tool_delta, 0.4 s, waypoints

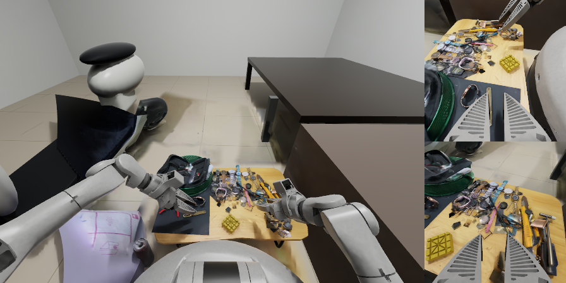R 229 651 445, -24 76 60, 93 0 37, 50. L -78 649 424, 62 78 10, 18 -1 -98, 29. Base. Camera 738, 0 58 81, 100 -1 0

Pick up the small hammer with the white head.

R485582501482502522476 L526514483496492506504 B500500501
